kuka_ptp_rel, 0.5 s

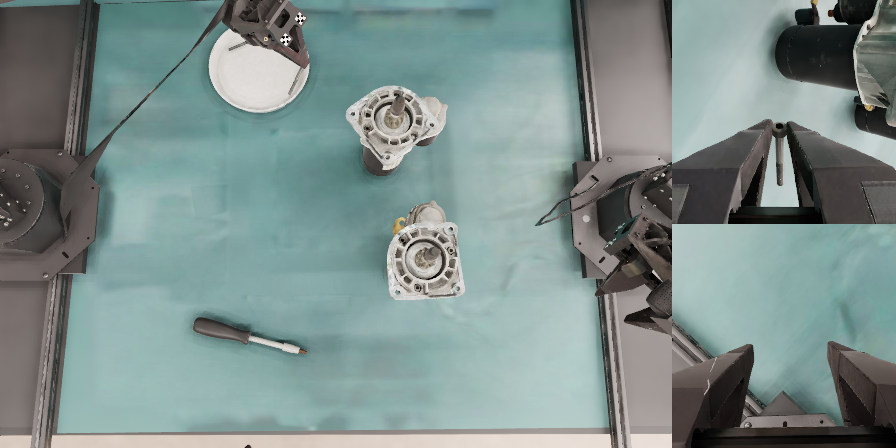R joints 46 -49 51 0 64 1, -139 -327 200, -29 30 -91, 71 70 1, 39. L joints 42 9 16 -51 55 19, 195 52 155, -28 -64 -71, -53 -51 68, 7. Camera -164 13 799, 19 -2 -98, 1 -100 2

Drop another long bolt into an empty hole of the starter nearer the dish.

R: GRIP(40.2)
L: PTP_REL {A1 -0.08, A2 4.58, A3 -4.80, A4 -19.20, A5 10.31, A6 51.06}
L: GRIP(0.0)
